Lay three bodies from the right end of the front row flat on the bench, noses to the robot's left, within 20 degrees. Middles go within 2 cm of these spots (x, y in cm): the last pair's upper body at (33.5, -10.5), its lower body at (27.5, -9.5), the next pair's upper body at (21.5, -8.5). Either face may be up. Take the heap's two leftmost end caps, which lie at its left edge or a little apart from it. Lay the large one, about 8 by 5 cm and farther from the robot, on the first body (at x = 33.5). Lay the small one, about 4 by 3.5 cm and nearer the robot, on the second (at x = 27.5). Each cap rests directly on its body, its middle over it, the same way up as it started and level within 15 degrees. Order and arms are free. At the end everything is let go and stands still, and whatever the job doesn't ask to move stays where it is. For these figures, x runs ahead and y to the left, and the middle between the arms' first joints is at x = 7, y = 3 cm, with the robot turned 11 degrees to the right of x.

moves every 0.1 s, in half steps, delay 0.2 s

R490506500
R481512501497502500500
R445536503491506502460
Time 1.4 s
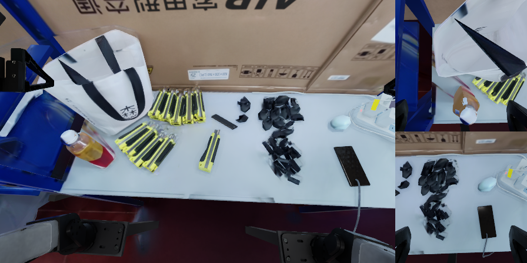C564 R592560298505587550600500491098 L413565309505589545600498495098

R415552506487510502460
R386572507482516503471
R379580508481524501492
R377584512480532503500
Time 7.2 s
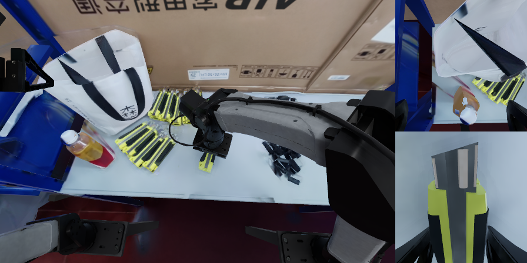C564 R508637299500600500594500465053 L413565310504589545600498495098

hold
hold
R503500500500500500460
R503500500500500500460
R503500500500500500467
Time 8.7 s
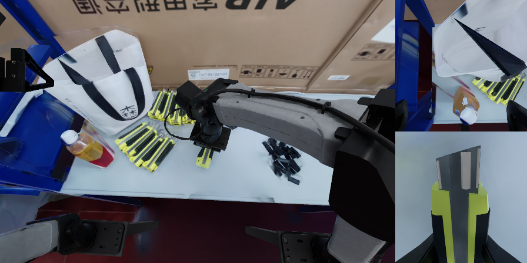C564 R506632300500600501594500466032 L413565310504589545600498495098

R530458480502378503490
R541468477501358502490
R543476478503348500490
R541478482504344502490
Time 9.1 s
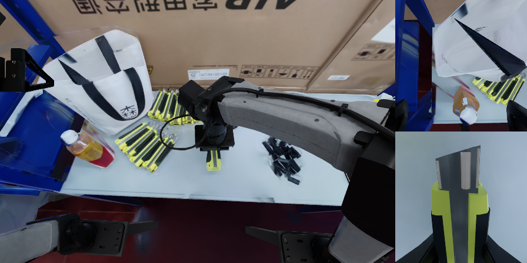C564 R509629297501600499600499508032 L413565310504589545600498495098

R538478484504340505490
R532476486505340506490
R530478487505342506490
R524488489505364506490
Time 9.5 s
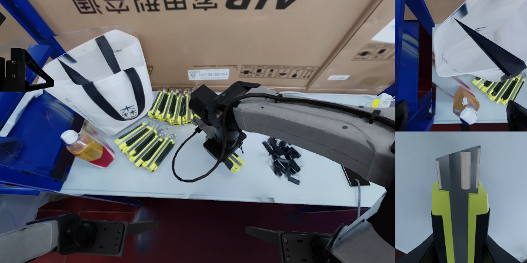C564 R517629293503600498569499572032 L413565310504589545600498495098

R518496491503386508490
R511516494503424508490
R506530495503452508490
R502534499503474508490
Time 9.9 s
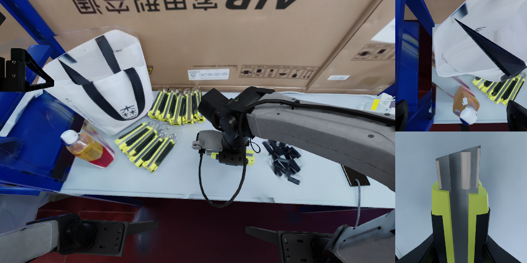C564 R521629291502600499514501599032 L413565310504589545600498495098

R497532502504486509490
R494520505504492509490
R495514504502494506490
R496506501499496506490
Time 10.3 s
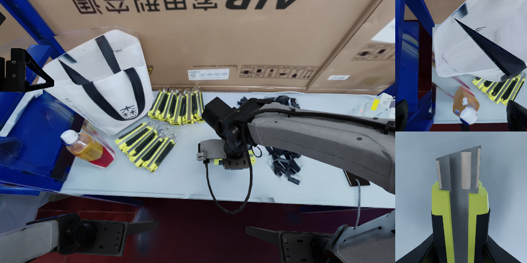C564 R523635290502600500499500600032 L413565310504589545600498495098

R497504500
R500504497
R501504494
R502504493
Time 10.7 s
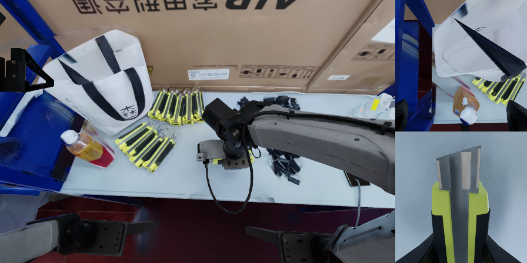C564 R522636291500600502497498600032 L413565310504589545600498495098

R502502493
R502502493
R500502493
R498502494
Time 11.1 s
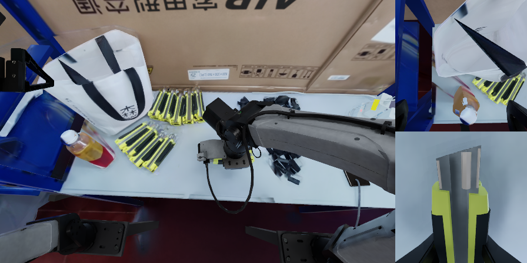C564 R522636291500600502497498600032 L413565310504589545600498495098

R496500495
hold
hold
hold
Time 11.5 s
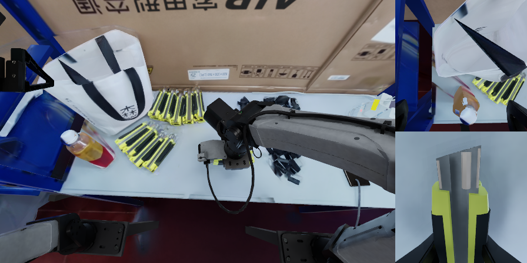C564 R522637290499600501497499600032 L413565310504589545600498495098

hold
R500500500500500500517
R500500500500500500517
R500500500500500500515
hold
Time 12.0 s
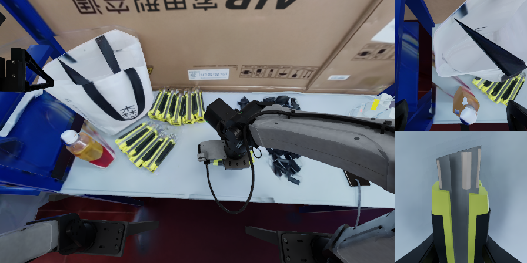C564 R522637290499600501497499600039 L413565310504589545600498495098

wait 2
R500492500
R500484500
R500476500
R498468501
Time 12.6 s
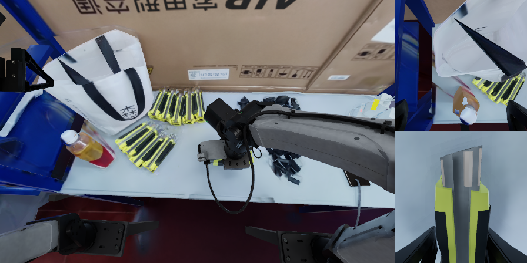C564 R522637290499600500497500600047 L413565310504589545600498495098

R495470506
R495474506
R495476506
R495478506505500504500
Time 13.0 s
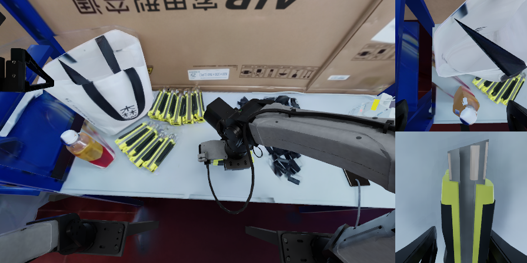C564 R523636289500600498497502600047 L413565310504589545600498495098

R493478508505500504500
R492478509505500504500
R492480509505500504500
R495486506
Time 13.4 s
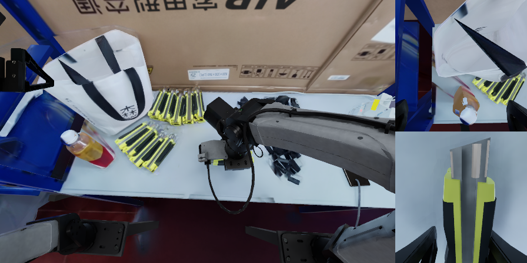C564 R523635289500600498497502600047 L413565310504589545600498495098

R498494501
hold
hold
hold
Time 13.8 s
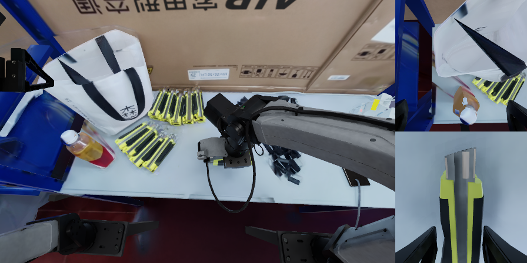C564 R522632290499600500497500600047 L413565310504589545600498495098

hold
R501502502500502500460
R501502502500502500460
R500502500500500500470
R500502500500500500470
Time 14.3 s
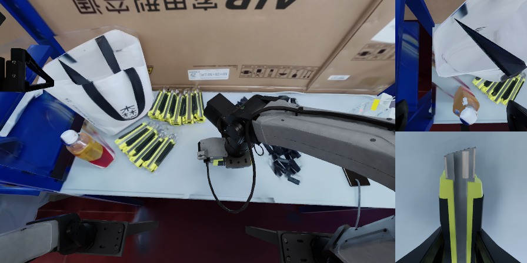C564 R522632290499600500497500600031 L413565310504589545600498495098

R500502500500500500470
R501496502
R500492500
R500486517
R502478536
R502482566
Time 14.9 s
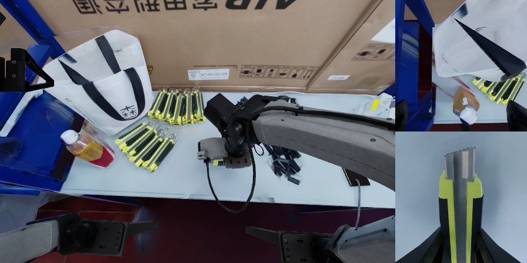C564 R522632290499600500497500600032 L413565310504589545600498495098

R509498583
R513528565494496495490
R514544542492494493490
R510550513492492493490
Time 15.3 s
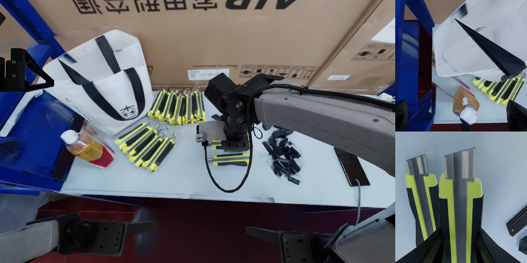C564 R521627302496600504500496600032 L413565310504589545600498495098

R504548505495494496490
R502538506
R502532503
R507530500
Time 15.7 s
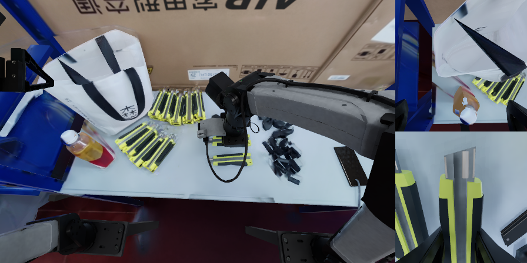C564 R522632305498600501498499600032 L413565310504589545600498495098

R509528496495498496490
R510528493494498495490
R510528493494498495490
R510526493494498495490
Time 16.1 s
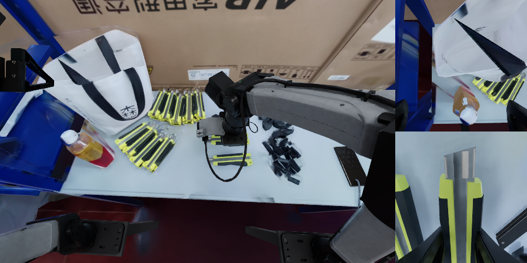C564 R521633306497600503498497600032 L413565310504589545600498495098

R511522494495498496490
R508514497
R504504499
hold
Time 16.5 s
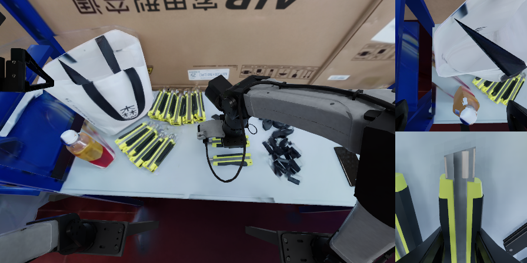C564 R522636305499600500497500600032 L413565310504589545600498495098

hold
hold
R499500498500500500517
R499500498500500500517
R500500500500500500515
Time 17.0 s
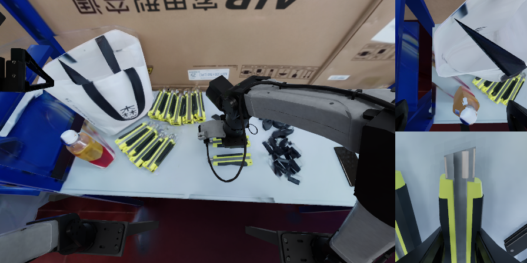C564 R523636306499600500497500600032 L413565310504589545600498495098

hold
hold
hold
R497472502
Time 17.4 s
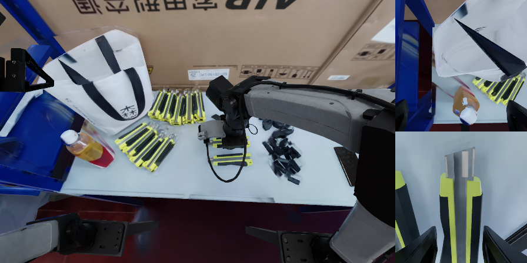C564 R523636306499600500497500600046 L413565310504589545600498495098

R493442508
R493418508
R492402509
R484404495500522500500
R472404486497540500500
R443424480497580500478
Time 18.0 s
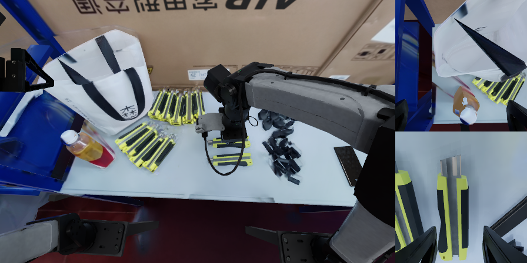C564 R521628308499600500497500600046 L413565310504589545600498495098

R417446472496610501478
R399478465490636500487
R395500463486652501500
R393504467487662502500
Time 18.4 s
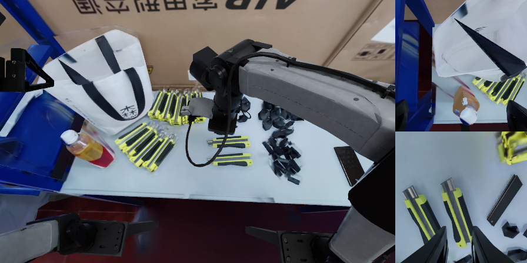C564 R511616307497600502531499595026 L413565310504589545600498495098

R393496470491666504500
R390488472493668508500
R388488473495670506500
R389492475495668506500
